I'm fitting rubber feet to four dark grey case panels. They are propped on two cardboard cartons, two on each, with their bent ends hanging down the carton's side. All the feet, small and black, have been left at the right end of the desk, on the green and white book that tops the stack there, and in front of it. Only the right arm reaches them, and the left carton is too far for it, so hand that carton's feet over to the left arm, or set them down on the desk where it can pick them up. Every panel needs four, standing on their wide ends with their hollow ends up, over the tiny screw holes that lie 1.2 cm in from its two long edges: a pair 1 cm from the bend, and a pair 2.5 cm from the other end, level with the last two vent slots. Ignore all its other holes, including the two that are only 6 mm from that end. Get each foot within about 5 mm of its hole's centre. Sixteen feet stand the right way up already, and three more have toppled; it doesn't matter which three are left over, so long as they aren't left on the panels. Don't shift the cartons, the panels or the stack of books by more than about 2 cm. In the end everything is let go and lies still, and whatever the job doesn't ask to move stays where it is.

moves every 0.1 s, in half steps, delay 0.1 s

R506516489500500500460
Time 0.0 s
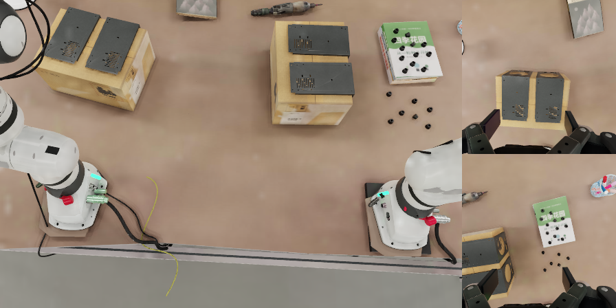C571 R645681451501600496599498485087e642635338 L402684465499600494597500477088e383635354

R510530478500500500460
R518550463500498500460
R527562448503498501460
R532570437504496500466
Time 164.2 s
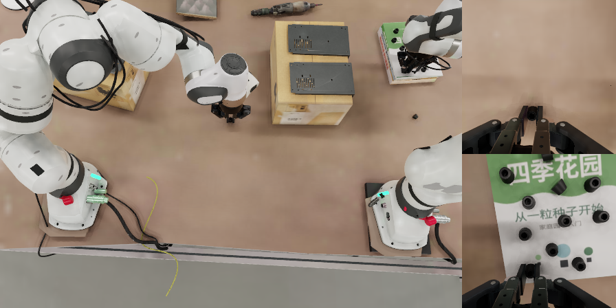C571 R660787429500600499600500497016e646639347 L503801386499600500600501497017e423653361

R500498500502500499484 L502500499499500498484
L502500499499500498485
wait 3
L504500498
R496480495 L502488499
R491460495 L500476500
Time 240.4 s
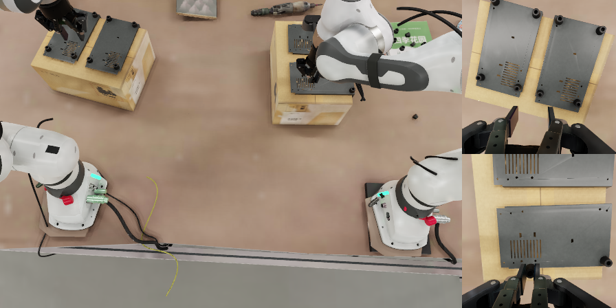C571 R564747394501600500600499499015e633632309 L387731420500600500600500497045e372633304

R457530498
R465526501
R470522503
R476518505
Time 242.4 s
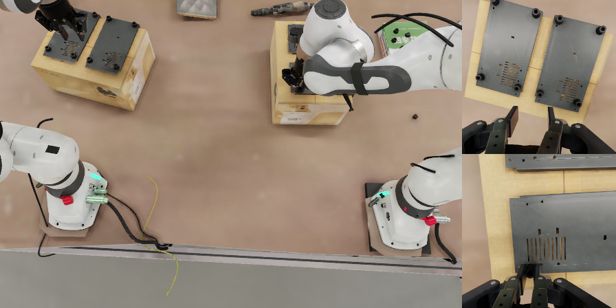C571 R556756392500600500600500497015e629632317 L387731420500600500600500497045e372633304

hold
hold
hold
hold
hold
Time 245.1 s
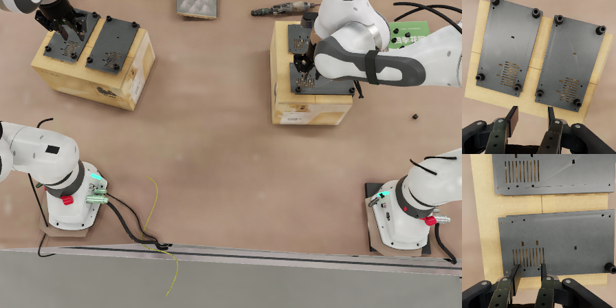C571 R565746399501600502600500496032e633632311 L387731420500600500600500497045e372633304

R593478525
R592486523
R592492523
R594494523
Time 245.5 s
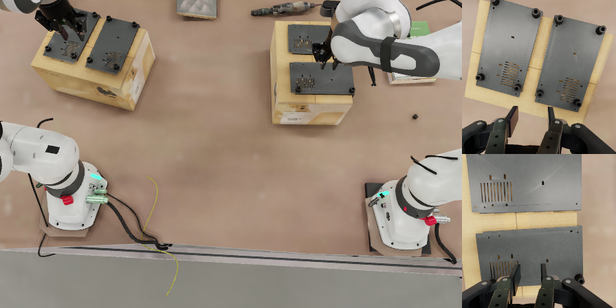C571 R578743405500600501600500496032e635631309 L387731420500600500600500497045e372633304

R592496523
R595500524
R596502526
R596506526
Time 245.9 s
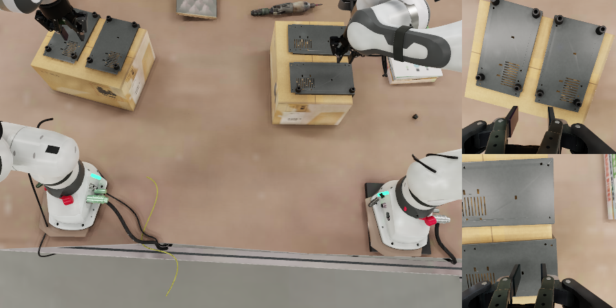C571 R591744411499600500600501496032e637631309 L387731420500600500600500497045e372633304

R595510529
R594514532
R590518533
R588522539
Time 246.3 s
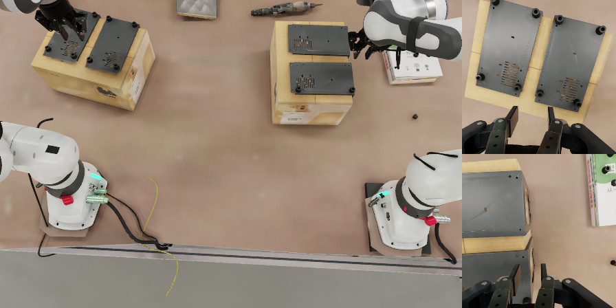C571 R605745415500600500600500496032e638631310 L387731420500600500600500497045e372633304

R587528541
R586530544
R586532544
R585534547
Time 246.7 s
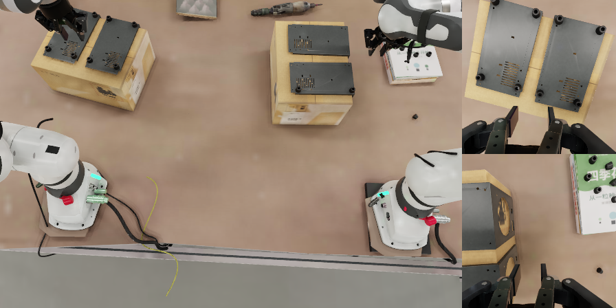C571 R618748420500600500600500495032e639631314 L387731420500600500600500497045e372633304

R584532549
R583532552
R584532554
R584532554
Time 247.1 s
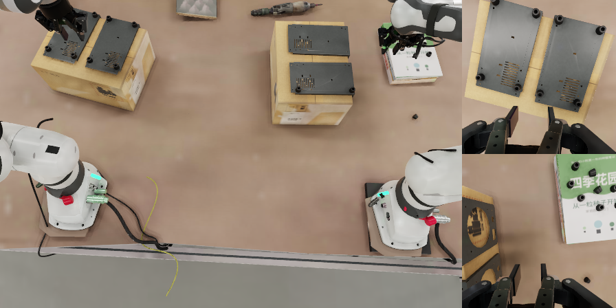C571 R631752425500600500600500495032e640632319 L387731420500600500600500497045e372633304

R585534555
R585534555
R585536555
R585538555
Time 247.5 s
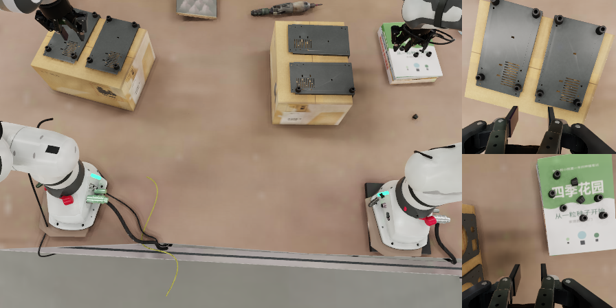C571 R643757431500600500600500495032e642633327 L387731420500600500600500497045e372633304

R587540555
R584542554
R582546554
R582550553
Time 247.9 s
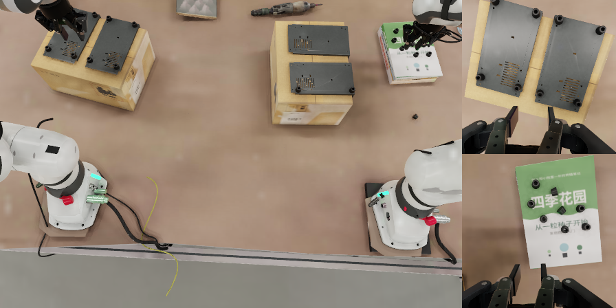C571 R656762436500600500600500496032e644635335 L387731420500600500600500497045e372633304

R574554552
R566554547
R550548541
R536544536
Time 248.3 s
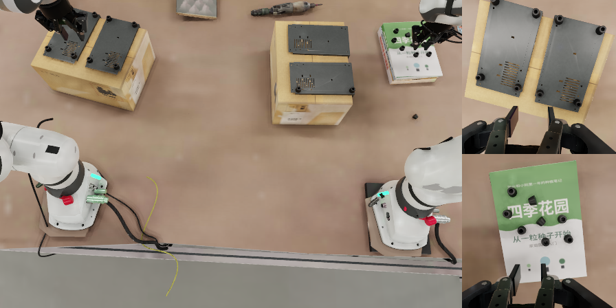C571 R667769441501600499600499496032e646638344 L387731420500600500600500497045e372633304

R526538532
R520532528
R515526524
R512524521
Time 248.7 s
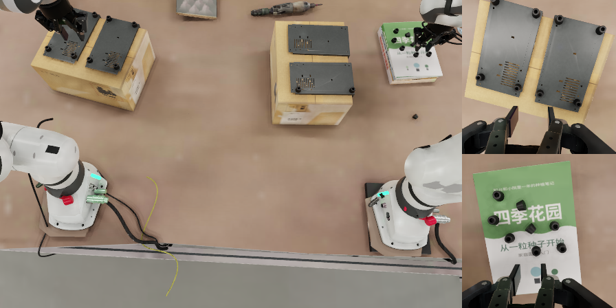C571 R671775443501600499600498497032e648641350 L387731420500600500600500497045e372633304

R508522518
R508522516
R506520517
R505518515
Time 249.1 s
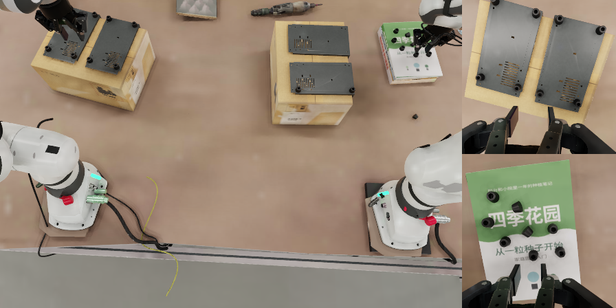C571 R672778444501600499600499497032e648642352 L387731420500600500600500497045e372633304

R505518515
R504512514
R504508514
R502506514
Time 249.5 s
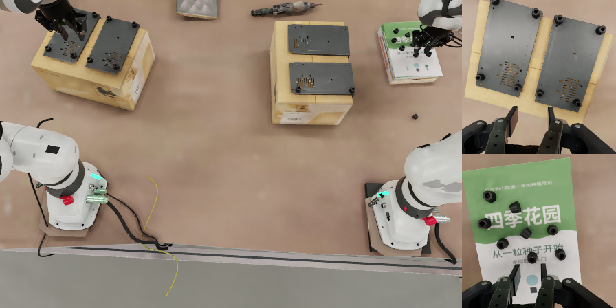C571 R672780444501600499600498497032e648643353 L387731420500600500600500497045e372633304

R502504514
R501504513
R501504513
R501504511
R502502508
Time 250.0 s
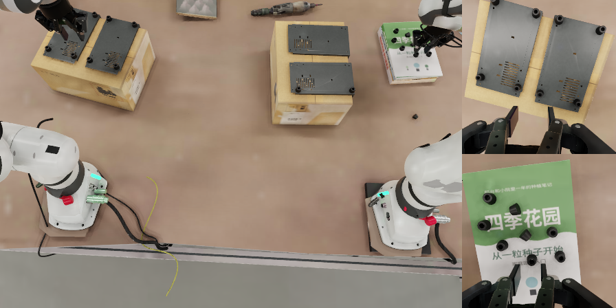C571 R673780445501600500600499497032e649643354 L387731420500600500600500497045e372633304

R498502505
R496500502
hold
hold
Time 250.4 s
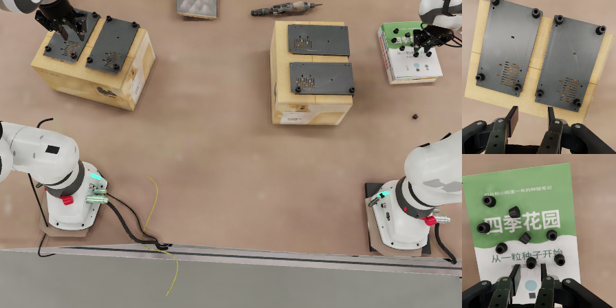C571 R673780446500600500600500498032e649644355 L387731420500600500600500497045e372633304

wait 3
R500510500
R500518500
R500522500
R499526498
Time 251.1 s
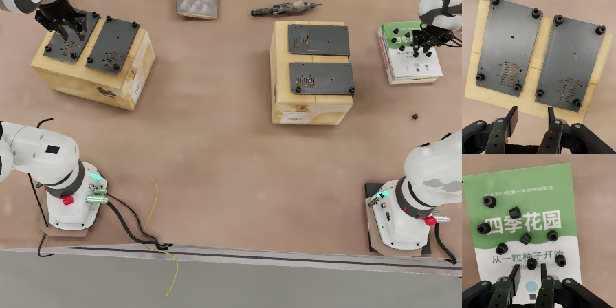C571 R672781446500600500600500498032e649644355 L387731420500600500600500497045e372633304

R499524498
R499524498
R499520498
R500518500
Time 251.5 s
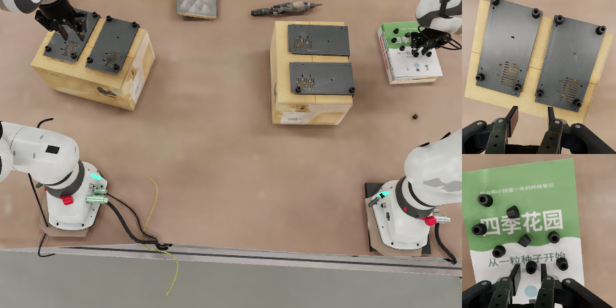C571 R672784446500600500600500497032e649645357 L387731420500600500600500497045e372633304

R500514500
R500512500
R500508500
R500506500
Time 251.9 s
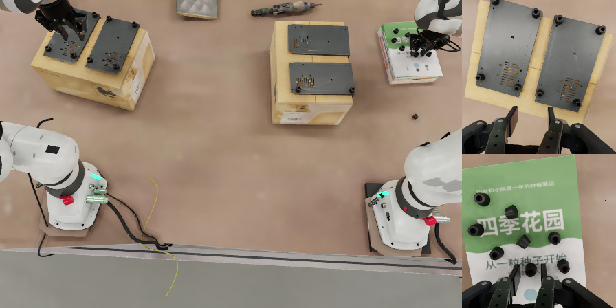C571 R672786446500600500600500497032e649646358 L387731420500600500600500497045e372633304

hold
hold
hold
R500502500500500500468
R500500500500500500468
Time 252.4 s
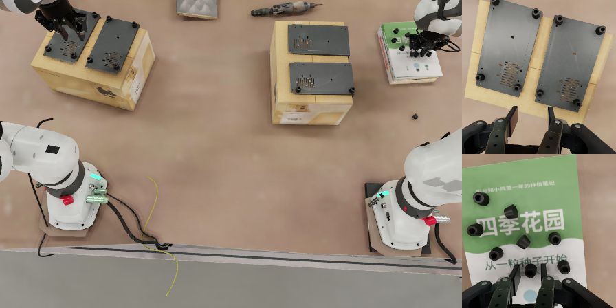C571 R672787446500600500600500497031e650646358 L387731420500600500600500497045e372633304

R500500500500500500470
R500500500500500500480
R500500500500500500484
R500500500500500500484
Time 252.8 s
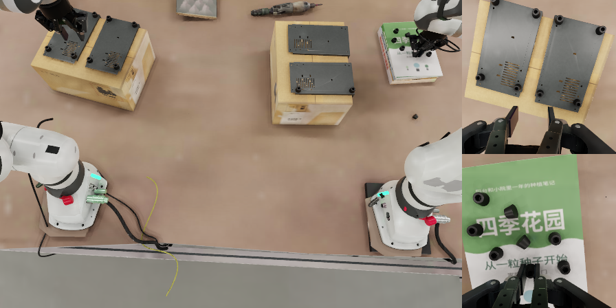C571 R672787446500600500600500498015e649646358 L387731420500600500600500497045e372633304

R500500500500500500485
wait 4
R495480498
R492462497
R474438492
R459418484
R428400469
R405390456
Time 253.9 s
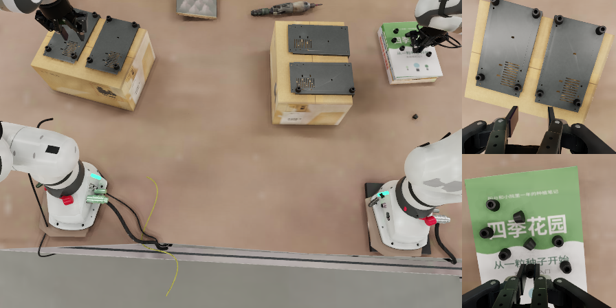C571 R670781448499600502600501499015e648644355 L388731420500600500600500497045e372633304

R387394442495504498490
R379398433494504496490
R390414429496506495490
R405428432496506495490
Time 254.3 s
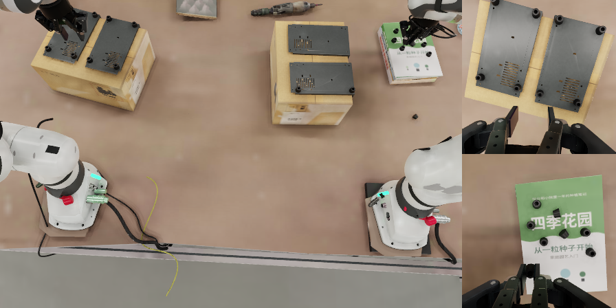C571 R653767446498600502600502500015e644638345 L388731420500600500600500497045e372633304

R420440436495506494490
R428446439495506494490
R427450441495506494490
R426452444495504494490
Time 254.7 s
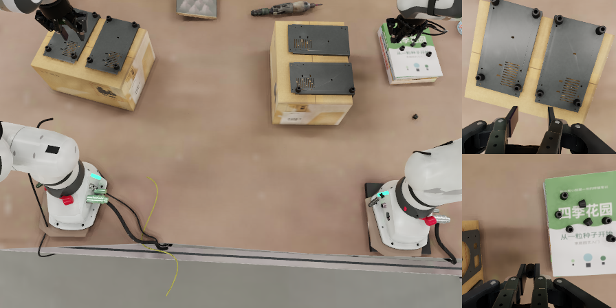C571 R639759441497600502600503499015e641635336 L388731420500600500600500497045e372633304

R424452445495504494490
R425452447497504493490
R427454446497506493490
R427456446497506495490
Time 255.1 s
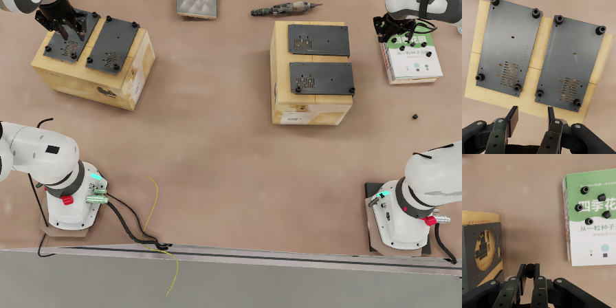C571 R625753437497600501600503500015e639633331 L388731420500600500600500497045e372633304

R425458447497506495490
R426460448497506495490
R423464447497506495490
R421466448496506495490
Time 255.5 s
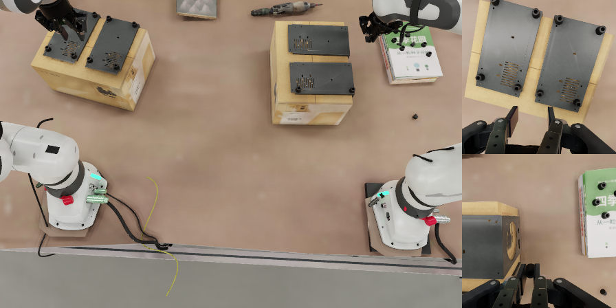C571 R612748433498600501600502500015e637632326 L388731420500600500600500497045e372633304

R422468450496506495490
R419470454496508495490
R416472455496508495490
R417474459497508497490
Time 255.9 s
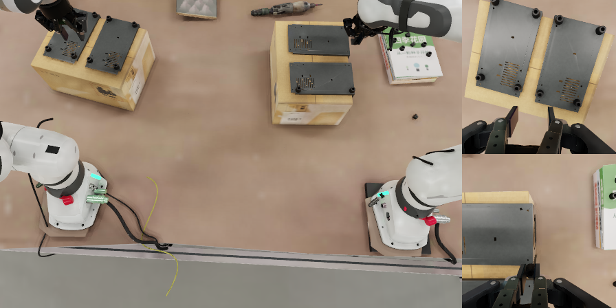C571 R599745429499600501600501500015e636632323 L388731420500600500600500497045e372633304

R415478460497508497490
R415482460497508497490
R416486462496508495490
R415494464496506495490
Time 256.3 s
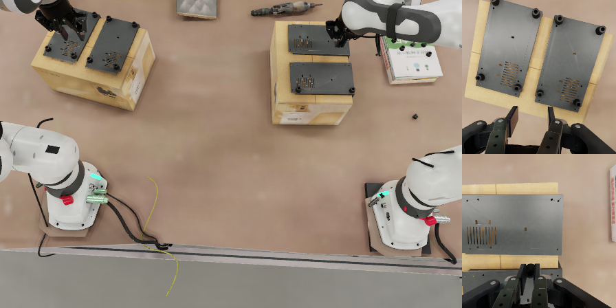C571 R585743424498600502600502500015e634632323 L388731420500600500600500497045e372633304

R414500467496506495490
R414512471496506495490
R415518473496508495490
R421528477496508495490
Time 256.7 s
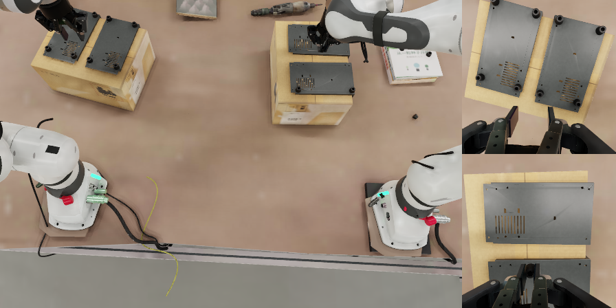C571 R571743420498600501600502500015e632633324 L387731420500600500600500497045e372633304

R431534483497506495490
R446532492499506494490
R460534499499506494490
R472532502502506495490
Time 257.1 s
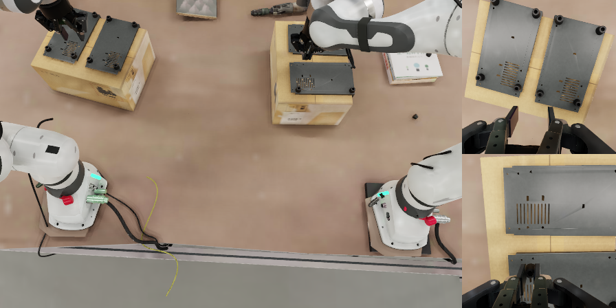C571 R561748416498600499600502500015e629634328 L387731420500600500600500497045e372633304

R479528503502506495490
R486524502502506495490
R490520502502506495490
R493518503504504494490
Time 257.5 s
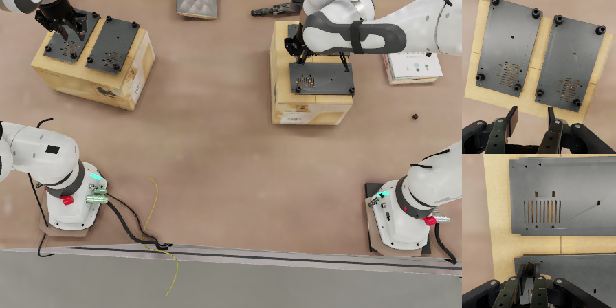C571 R557752415498600498600502499015e627635332 L387731420500600500600500497045e372633304

R495518503504504494490
R496516502504504494490
R498516501502506495490
R501514502502506495490
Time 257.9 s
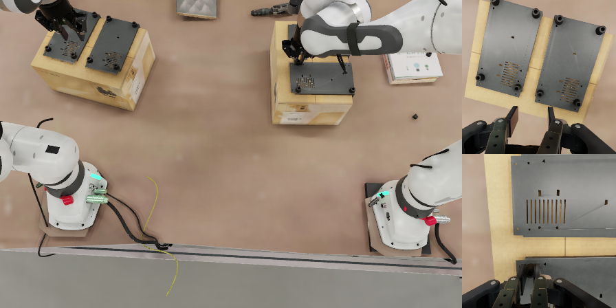C571 R556754416498600499600502499015e626635334 L387731420500600500600500497045e372633304

R501510502502506495490
R503506501504504494490
R503502501504504494490
R503502501504504494490
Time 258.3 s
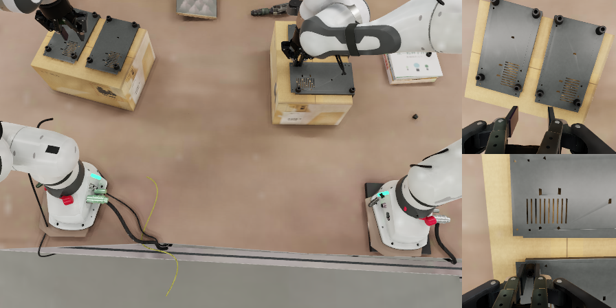C571 R556756416498600498600502499015e626636334 L387731420500600500600500497045e372633304

R503500501504506494490
R503500501503504497490
hold
hold
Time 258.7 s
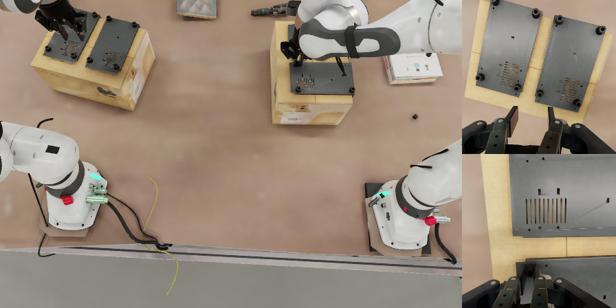C571 R556756415500600500600500498015e626636334 L387731420500600500600500497045e372633304

R503500503
hold
hold
hold
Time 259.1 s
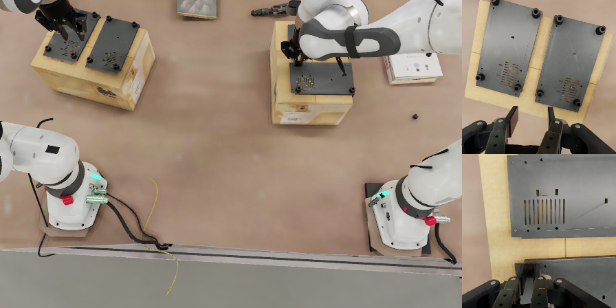C571 R556756416500600500600500497015e626636334 L387731420500600500600500497045e372633304

hold
R500500500500500500528
R500500500500500500528
R500500500500500500528
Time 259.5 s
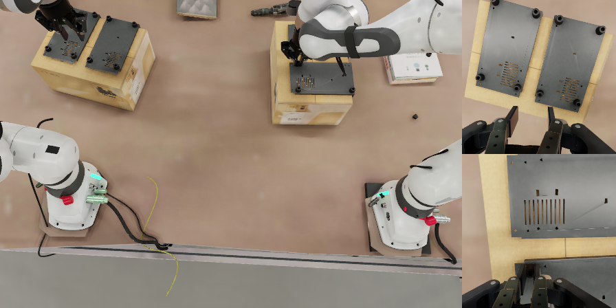C571 R556756416500600500600500497019e626636334 L387731420500600500600500497045e372633304

R500500500500500500520
R500500500500500500511
hold
hold
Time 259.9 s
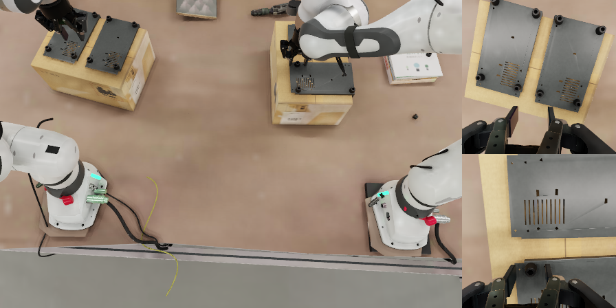C571 R556756416500600500600500497044e626636334 L387731420500600500600500497045e372633304

hold
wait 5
R505482502500500500489
R510462502500500500489
R531444510500500500491
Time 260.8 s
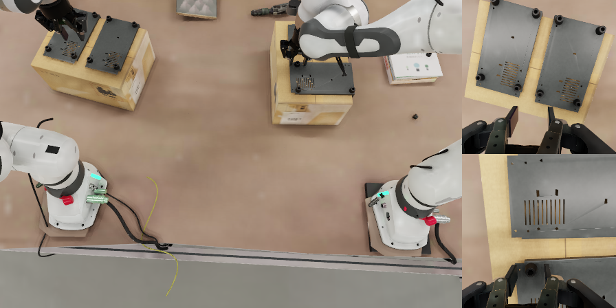C571 R556756416500600500600500497037e626636334 L387731420500600500600500497045e372633304

R553430511
R577434513
R592442513
R595452511494496501500
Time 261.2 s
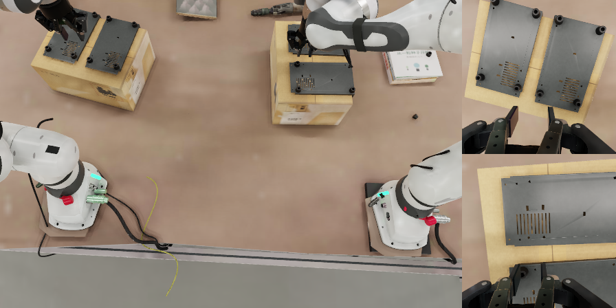C571 R562748421501600502600500495032e628634331 L387731420500600500600500497045e372633304

R599468509494496501500
R598478508494496501500
R597484504495496503500
R598490503495496503500
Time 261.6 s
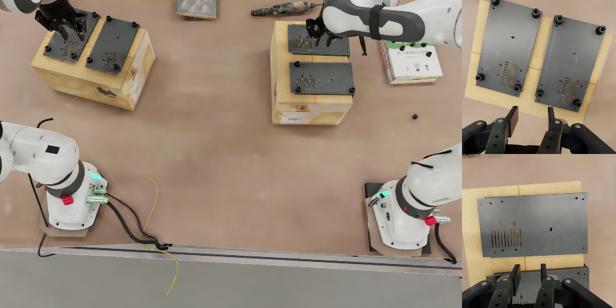C571 R576744426501600502600499495032e631633328 L387731420500600500600500497045e372633304

R598494503495494503500
R596496502495494503500
R596500502495494503500
R594504503495496503500
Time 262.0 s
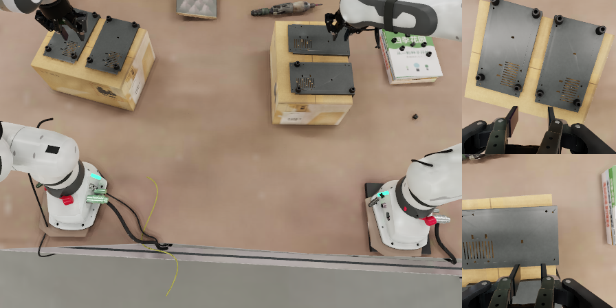C571 R590743431502600502600499495032e634633328 L387731420500600500600500497045e372633304

R592506504495496503500
R591510506497496503500
R592514508497494503500
R588518510497494503500
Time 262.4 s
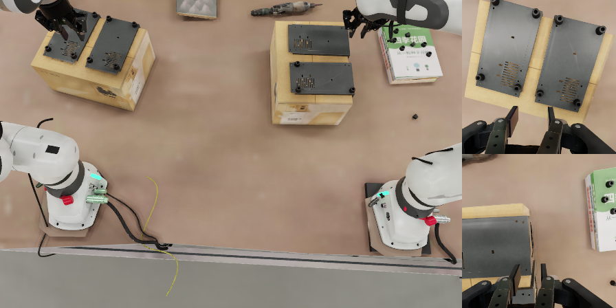C571 R604745435502600501600498495032e636633328 L387731420500600500600500497045e372633304

R586524515499494503500
R584530521500494504500
R583536523499494503500
R584540525499494503500
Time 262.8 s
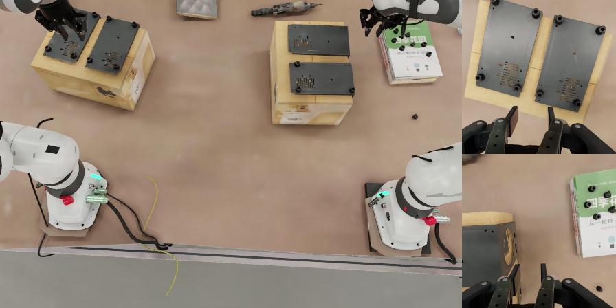C571 R617747438501600500600499495032e637633330 L387731420500600500600500497045e372633304

R582542526
R581542529
R582544530
R581544533
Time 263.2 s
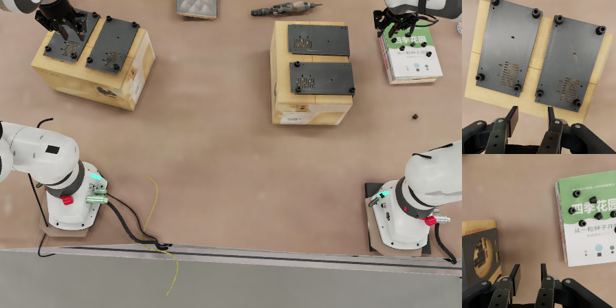C571 R630753441501600500600499495032e639634334 L387731420500600500600500497045e372633304

R579544534
R580546536
R578548536
R577552537
